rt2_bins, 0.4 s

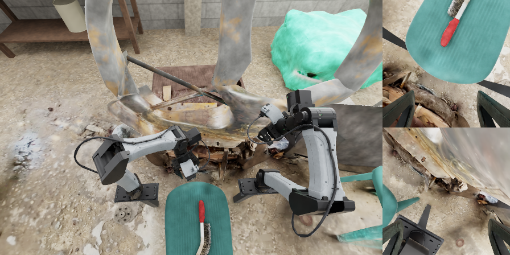R 175 -297 776, 37 12 -92, 56 -82 12, 98. L 60 49 606, -44 -22 -87, -43 90 -1, 71. Camera -160 48 1379, 52 -3 -86, -5 -100 0

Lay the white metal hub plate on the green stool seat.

0 119 143 111 112 133 185 0 150 164 148 135 104 167 71
